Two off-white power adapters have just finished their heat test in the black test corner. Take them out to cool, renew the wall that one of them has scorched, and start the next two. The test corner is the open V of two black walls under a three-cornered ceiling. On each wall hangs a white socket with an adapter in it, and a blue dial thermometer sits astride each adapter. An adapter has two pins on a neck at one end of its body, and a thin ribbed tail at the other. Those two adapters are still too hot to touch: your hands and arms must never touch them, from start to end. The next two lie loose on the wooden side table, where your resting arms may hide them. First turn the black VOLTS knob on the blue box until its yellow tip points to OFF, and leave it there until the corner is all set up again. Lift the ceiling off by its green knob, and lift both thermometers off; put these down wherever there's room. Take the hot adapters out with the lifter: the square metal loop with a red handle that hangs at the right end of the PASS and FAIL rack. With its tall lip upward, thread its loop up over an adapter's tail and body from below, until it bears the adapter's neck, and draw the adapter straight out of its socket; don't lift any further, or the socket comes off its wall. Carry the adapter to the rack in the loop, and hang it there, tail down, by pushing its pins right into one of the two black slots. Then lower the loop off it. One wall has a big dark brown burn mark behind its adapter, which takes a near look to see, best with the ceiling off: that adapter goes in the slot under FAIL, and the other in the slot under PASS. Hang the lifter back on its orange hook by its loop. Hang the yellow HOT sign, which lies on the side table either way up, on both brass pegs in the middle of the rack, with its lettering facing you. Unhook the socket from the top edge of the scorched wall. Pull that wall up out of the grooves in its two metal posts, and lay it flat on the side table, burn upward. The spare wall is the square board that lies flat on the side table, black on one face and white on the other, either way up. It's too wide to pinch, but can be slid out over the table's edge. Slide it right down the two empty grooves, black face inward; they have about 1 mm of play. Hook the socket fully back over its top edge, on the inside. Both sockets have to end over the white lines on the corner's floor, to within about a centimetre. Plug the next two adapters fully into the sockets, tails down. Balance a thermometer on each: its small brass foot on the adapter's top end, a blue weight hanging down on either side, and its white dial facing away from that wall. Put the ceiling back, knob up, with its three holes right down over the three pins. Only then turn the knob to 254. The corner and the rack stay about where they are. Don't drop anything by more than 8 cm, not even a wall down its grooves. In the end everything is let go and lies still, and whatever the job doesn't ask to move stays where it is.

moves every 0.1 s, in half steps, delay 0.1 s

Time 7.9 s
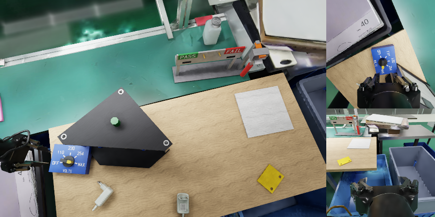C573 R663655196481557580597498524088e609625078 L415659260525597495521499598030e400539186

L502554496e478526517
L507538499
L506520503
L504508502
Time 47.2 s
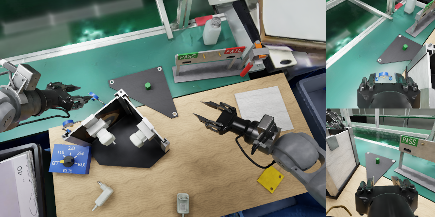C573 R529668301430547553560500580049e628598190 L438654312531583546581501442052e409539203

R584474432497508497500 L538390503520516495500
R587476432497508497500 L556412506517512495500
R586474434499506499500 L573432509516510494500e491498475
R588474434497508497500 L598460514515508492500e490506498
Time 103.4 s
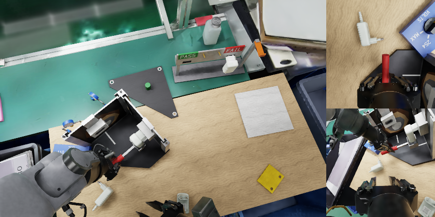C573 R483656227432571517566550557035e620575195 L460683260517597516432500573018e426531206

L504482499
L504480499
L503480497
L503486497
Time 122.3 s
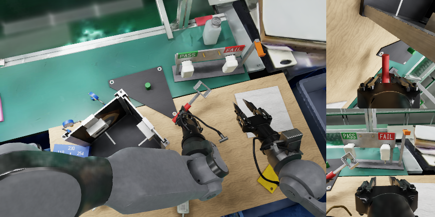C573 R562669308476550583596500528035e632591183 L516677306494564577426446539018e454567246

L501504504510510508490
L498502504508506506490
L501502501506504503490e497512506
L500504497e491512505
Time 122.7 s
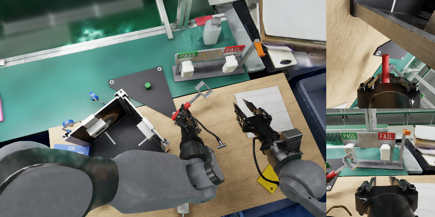C573 R562669308476550583596500528035e632591183 L516677307496557582431439539018e456569247

L499502496
L501500499
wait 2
R493496498494506505494
R487492498487510512494
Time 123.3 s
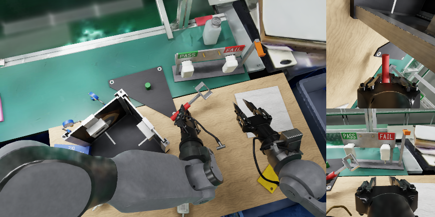C573 R563669308477551583596501527034e632591183 L515678307496557582432439540018e455570248

R475484496482512516500
R475478499479516519500
R470478497478516520500
R473478500478516520500
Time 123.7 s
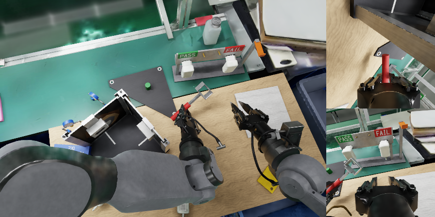C573 R558668307478560577597517515030e631590185 L516678307496557582432439540018e455570248

R476478500478516520500
R477478502478516520500
R479480500476516519500
R479478500476518519500
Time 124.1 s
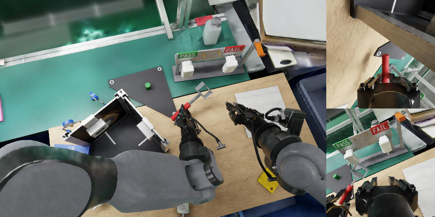C573 R553665305477570567594533498030e628588189 L516678307496557582432439540018e455570248

R477476502478518520500
R477478502478516520500
R477480502478518520500
R477480502476518521500e490530522
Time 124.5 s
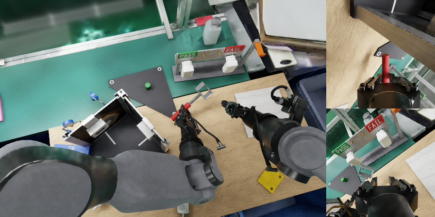C573 R548662304474577558588543482030e625586193 L516678307496557582432439540018e455570248

R472482501478516520500e497594524
R465490500479518522500
R452500495486514523500
R448502496492512521500e484578518
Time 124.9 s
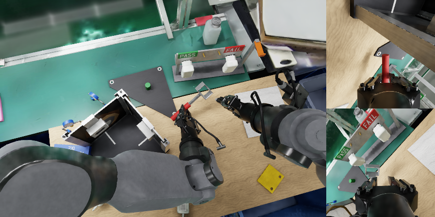C573 R541659304469582548576552462030e623602198 L516678307496557582432439540018e455570248

R449510492499508514500e487556509
R442514493507502510500
R454516491507500505500
R464512492507498502500
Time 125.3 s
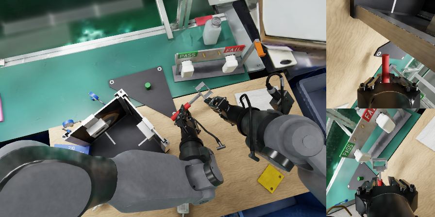C573 R532660303464578551569559458030e621613200 L516678307496557582432439540018e455570248

R481508493
R493506495
hold
hold
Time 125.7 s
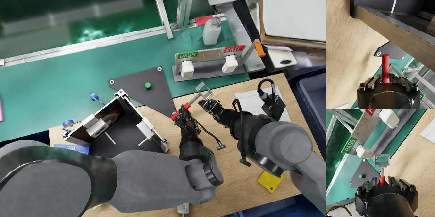C573 R528661303463577552569560460030e620614201 L516678307496557582432439540018e455570248

hold
R492518512
R485536525
R482548527
R484544528
R488534522
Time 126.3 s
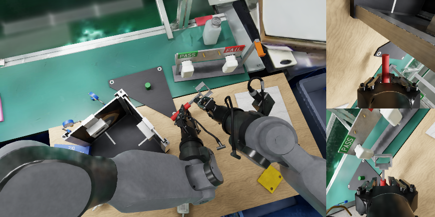C573 R525668307463577552569561461030e617617203 L516678307496557582432439540018e455570248

R491528517
R495520512
R497516508e495494507
R498508504e498490504
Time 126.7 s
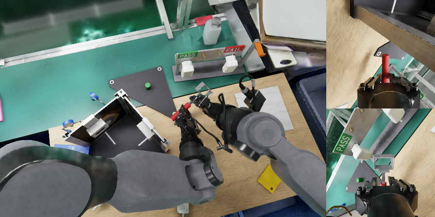C573 R523672310463577552569561460030e614619206 L516678307496557582432439540018e455570248

hold
R500496503
hold
R499498501500502500470
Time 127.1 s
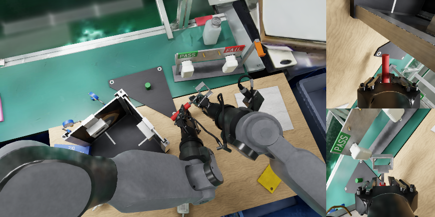C573 R523674311463577552569560460030e614618206 L516678307496557582432439540018e455570248

R499498501500502500470
R499498499500500500482
R499498499500498500493
R499498499500500500493
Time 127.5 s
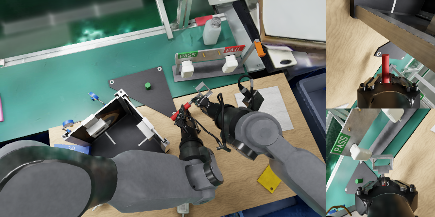C573 R523674311463577552569560459008e614618206 L516678307496557582432439540018e455570248

R499498499500500500493
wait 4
L500500500500500500519
L500500500500500500519
L500500500500500500516
hold
hold
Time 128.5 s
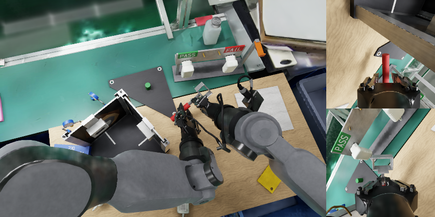C573 R523673311463577552569561460008e614618206 L516678307496557582432439540035e455570248

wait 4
L501488483
L500476467
R523494522508504490493 L504470456
R544490543514506482493 L504468456
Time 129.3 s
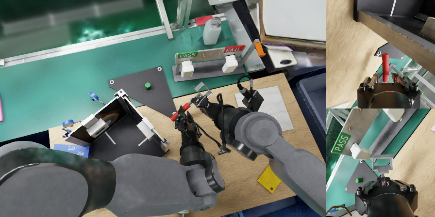C573 R524673312464577553569560460008e614617207 L516675303496557582432438540036e455568247

R558482555518508475493 L503474462
R566480559523508471493 L503478470
R564478550526506472493e501458504 L501488483
R560480540526504472493e507456499 L500494494
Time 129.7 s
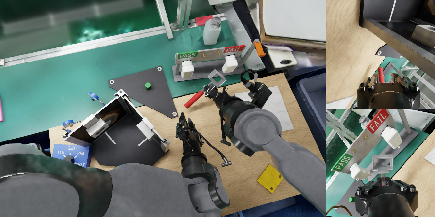C573 R535670322479574564577553464008e613614208 L516670297496557582432439540036e454565245

R554476518527498470493
R544478504528492475493
R537482491527488476493 Le506490495
R537484488525486477493e534476464 Le507488493
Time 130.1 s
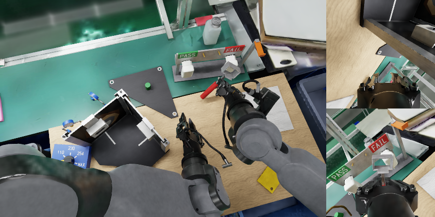C573 R548665327494560580588541476008e617607204 L516670296497557582432439540036e454565245

R541482492525482477493e534472464
R551484500524482473493 L501504499
R559486509523484474493 L501504499
R559486514523484474493 L500504497
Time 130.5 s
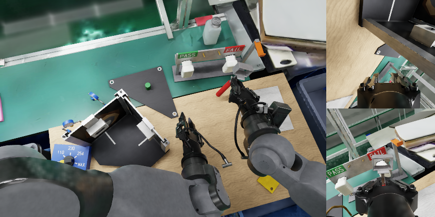C573 R558661327493545589596527494008e624603197 L516669296496557582432438539036e455564245

R568486519521484473493 L500504497
R571486522520484474493
R563488522517488480493
R551492518514492482493
